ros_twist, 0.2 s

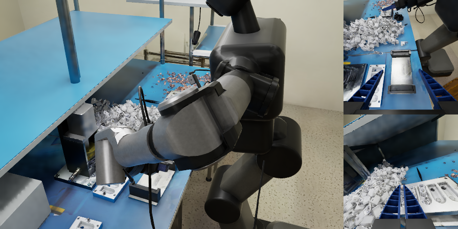R 320 -214 77, 98 5 -19, -1 -95 -31, 8. L 238 240 111, -5 -74 -67, -100 7 0, 102. Camera -49 917 755, 26 -81 -54, -95 -30 0

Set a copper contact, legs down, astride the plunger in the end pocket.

right_twist: {linear: {x: -0.001, y: -0.003, z: -0.003}, angular: {x: -0.44, y: 0.02, z: 0.01}}
right_gripper: {position: 0.001}
left_twist: {linear: {x: 0.000, y: 0.000, z: 0.000}, angular: {x: 0.00, y: 0.00, z: 0.00}}
left_gripper: {position: 0.102}
